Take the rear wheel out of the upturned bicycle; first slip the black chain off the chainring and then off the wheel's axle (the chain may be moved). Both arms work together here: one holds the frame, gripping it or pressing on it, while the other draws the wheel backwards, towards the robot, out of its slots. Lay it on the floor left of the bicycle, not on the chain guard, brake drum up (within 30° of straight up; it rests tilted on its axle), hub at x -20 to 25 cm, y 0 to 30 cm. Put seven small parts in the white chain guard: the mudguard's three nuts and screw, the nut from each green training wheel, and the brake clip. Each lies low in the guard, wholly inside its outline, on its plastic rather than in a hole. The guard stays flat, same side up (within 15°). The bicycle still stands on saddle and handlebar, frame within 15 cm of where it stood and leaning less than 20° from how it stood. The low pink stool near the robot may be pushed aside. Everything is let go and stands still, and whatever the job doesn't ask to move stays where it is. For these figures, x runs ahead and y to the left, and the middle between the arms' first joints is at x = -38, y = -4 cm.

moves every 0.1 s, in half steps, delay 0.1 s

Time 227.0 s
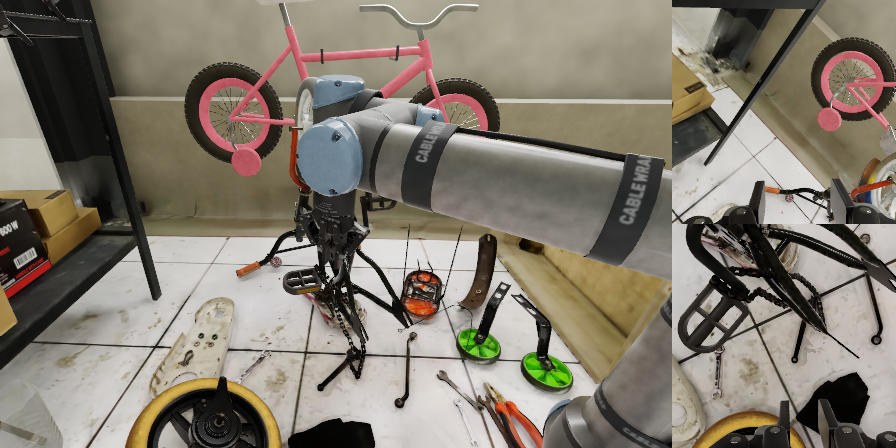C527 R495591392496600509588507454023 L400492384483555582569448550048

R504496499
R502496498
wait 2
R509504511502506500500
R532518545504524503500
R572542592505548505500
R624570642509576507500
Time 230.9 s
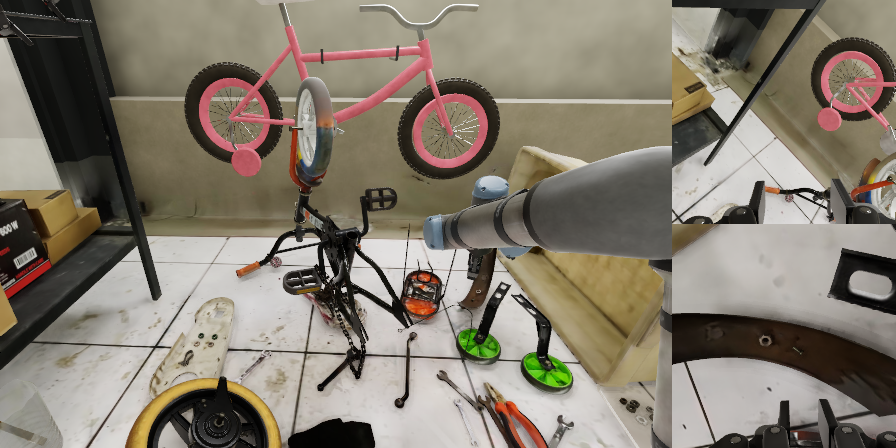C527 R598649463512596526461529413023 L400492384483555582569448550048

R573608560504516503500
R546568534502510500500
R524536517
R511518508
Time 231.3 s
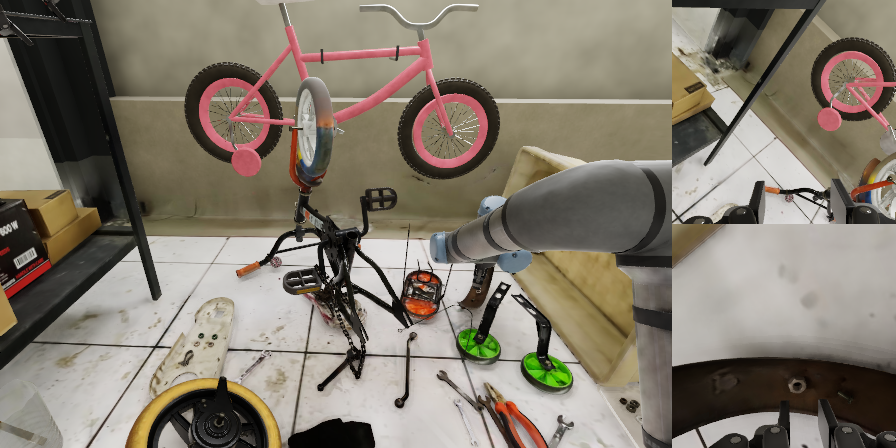C527 R608664471513596526454529416023 L400492384483555582569448550048

R505508505
R504504503
hold
hold
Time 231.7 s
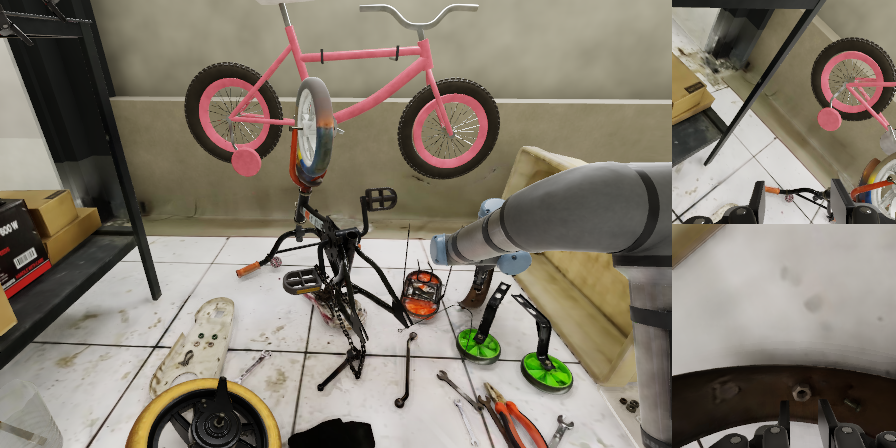C527 R609666472513596526454530417023 L400492384483555582569448550048

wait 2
R500502500
R500504498
R500506498
R500508498
R501508496
R501510496
R501510496
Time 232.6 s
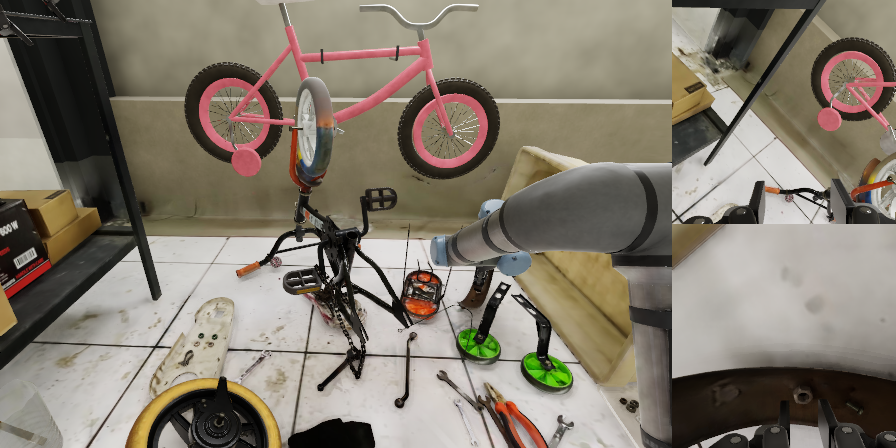C527 R609666472513595527453530417023 L400492384483555582569448550048

R500510498
R500510498
R500508500
R502508500
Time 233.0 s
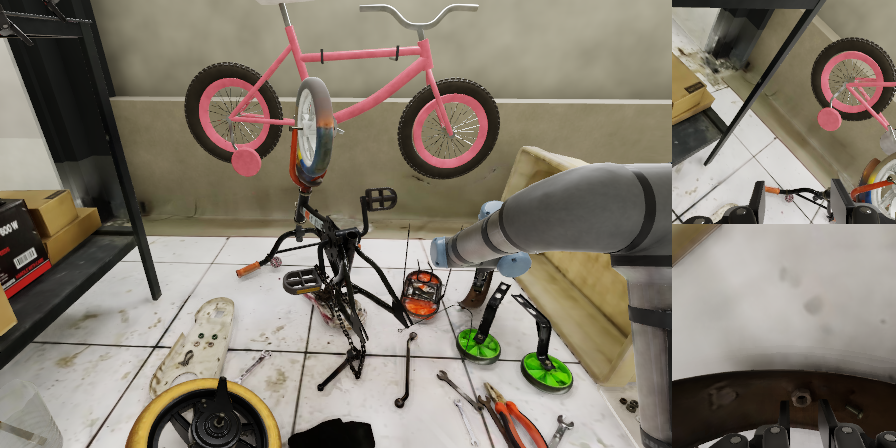C527 R609667472513595527453530417023 L400492384483555582569448550048

R502508500
R502508500
R500508500
R500508502
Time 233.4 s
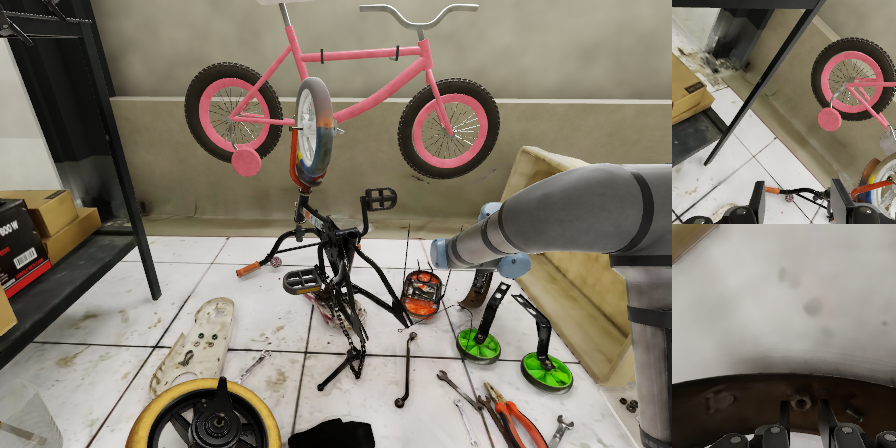C527 R609668472513596526453530417023 L400492384483555582569448550048

R500508502
R500508502
R500508502
R500508502
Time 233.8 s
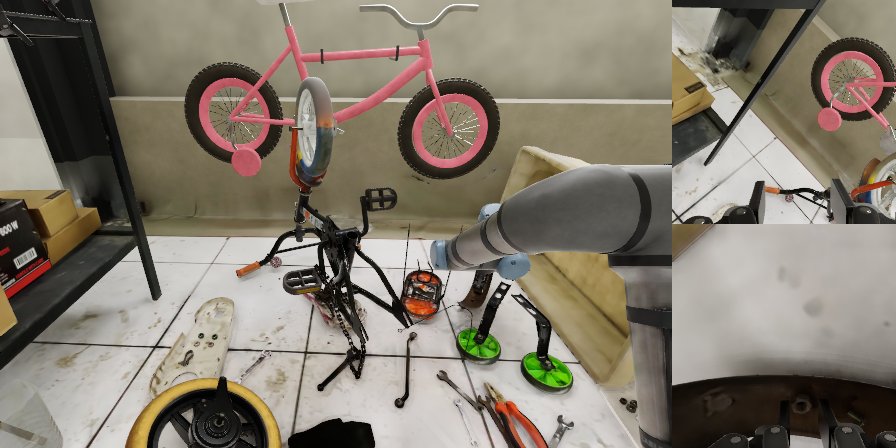C527 R610669472513596526453530417023 L400492384483555582569448550048

R500508502
R500508502
R500508502
R500508502
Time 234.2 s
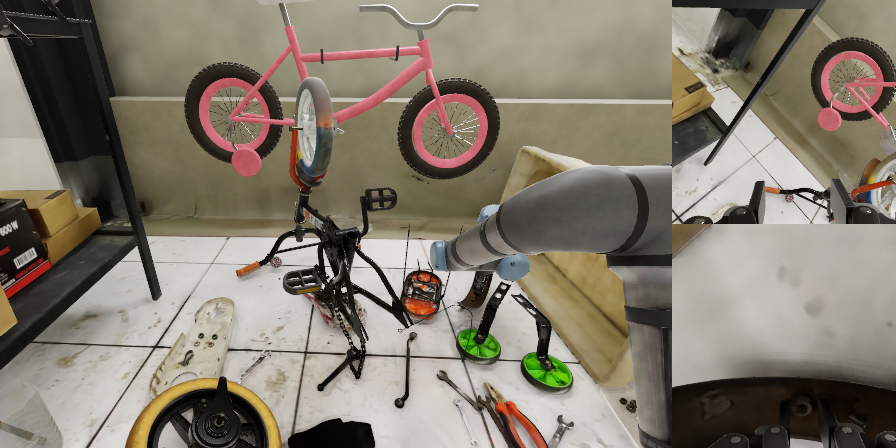C527 R610670473513596526453530417023 L400492384483555582569448550048

R500508502
R500508502
R500508502
R500508502
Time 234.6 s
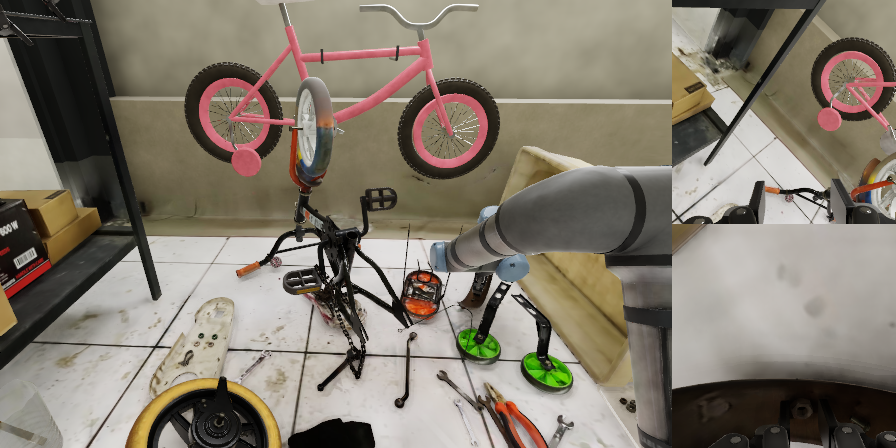C527 R610671473513596526453530417023 L400492384483555582569448550048

R500508502
R500508502
R500508502
R500508502
